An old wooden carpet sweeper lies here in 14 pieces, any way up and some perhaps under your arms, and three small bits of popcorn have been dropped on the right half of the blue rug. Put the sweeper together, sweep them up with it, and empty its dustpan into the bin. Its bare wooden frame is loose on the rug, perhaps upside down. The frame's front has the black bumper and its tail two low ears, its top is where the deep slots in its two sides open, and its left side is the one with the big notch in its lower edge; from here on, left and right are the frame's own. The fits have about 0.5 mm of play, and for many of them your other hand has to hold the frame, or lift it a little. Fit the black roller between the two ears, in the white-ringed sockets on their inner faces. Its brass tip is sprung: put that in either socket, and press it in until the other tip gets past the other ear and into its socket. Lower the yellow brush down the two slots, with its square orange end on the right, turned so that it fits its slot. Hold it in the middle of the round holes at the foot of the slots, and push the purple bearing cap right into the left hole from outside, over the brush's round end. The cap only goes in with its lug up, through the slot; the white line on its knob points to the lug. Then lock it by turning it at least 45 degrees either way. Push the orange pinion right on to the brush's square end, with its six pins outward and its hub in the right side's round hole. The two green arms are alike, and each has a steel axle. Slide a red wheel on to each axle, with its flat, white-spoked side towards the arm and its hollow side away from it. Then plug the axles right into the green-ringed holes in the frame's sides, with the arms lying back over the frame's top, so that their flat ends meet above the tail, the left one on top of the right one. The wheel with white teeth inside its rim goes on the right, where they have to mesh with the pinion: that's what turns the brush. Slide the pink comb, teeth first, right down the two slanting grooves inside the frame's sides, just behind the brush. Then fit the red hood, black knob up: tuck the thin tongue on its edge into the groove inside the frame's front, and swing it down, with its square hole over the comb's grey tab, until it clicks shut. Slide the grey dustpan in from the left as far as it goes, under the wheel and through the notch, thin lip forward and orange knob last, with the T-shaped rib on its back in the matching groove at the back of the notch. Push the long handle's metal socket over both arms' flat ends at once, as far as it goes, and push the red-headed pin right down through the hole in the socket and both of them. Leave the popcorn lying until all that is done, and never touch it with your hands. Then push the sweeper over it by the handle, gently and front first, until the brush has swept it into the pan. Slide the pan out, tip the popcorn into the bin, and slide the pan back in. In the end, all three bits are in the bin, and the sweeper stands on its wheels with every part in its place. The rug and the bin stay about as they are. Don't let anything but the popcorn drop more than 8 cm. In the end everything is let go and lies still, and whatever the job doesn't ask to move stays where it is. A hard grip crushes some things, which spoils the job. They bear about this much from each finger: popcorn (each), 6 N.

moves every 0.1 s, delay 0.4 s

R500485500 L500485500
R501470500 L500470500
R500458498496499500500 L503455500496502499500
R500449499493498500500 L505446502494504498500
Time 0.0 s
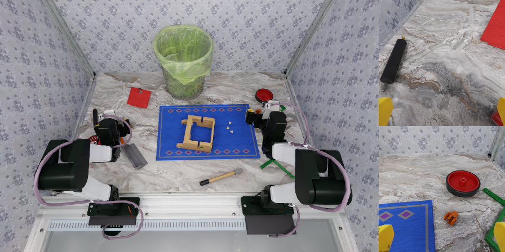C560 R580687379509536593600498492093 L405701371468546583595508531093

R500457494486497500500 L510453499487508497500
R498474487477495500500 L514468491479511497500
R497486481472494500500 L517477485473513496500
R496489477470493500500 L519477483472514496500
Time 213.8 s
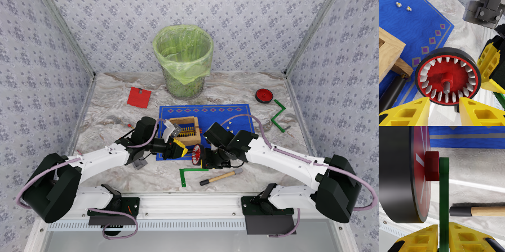C560 R513693315460592498592540501008 L493685331588546509537443426026

R530476502497499496493 L480505507492484517500
R535479503494497494493 L480505507493484516500
R540481505493496493493 L482503508493484516500
R538487507491495492493 L481505510493482518505
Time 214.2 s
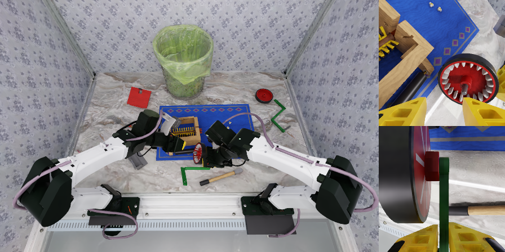C560 R516690317461592499592539500008 L490683337577561520558447438031

R534495506489493492493 L479509512491480521505
R532499509488493492493 L477511514490478523505
R531499510488493493493 L475512514490477524500
R527499512489493494493 L472513513490476525500
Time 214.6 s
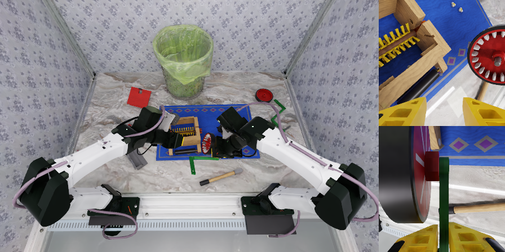C560 R525682324463593502593537498008 L487682340566570526571451450032

R524501514489494494493 L470514511490476525500
R523504515489494493493 L469514511490476525500
R524505516489495493493 L468514510490477526500
R523509519490495492493 L470513507491479524500
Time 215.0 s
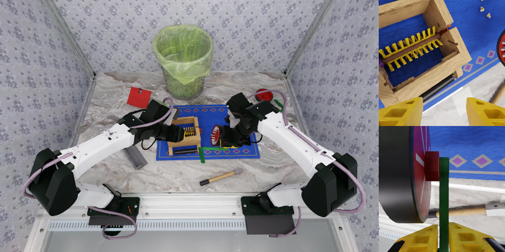C560 R533681333470595498595530497008 L486682346549582530586460467037

R521513522490496492493 L470512504492481522500
R519516524489496492493 L471511501493483521500
R516513512490497493493 L474508498495487518500
R512516511490497494493 L474510499495489516500
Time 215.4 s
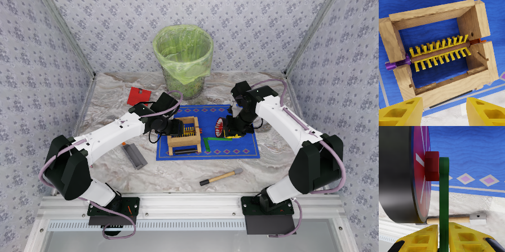C560 R538681344475596493597525499008 L482685352528591530596475488037

R507517509490497494493 L474511499495490515500
R505518510491498495493 L475511501496490514500
R501519502491498494493 L477515501497492512500
R497517494492497493493 L479517500498494511500
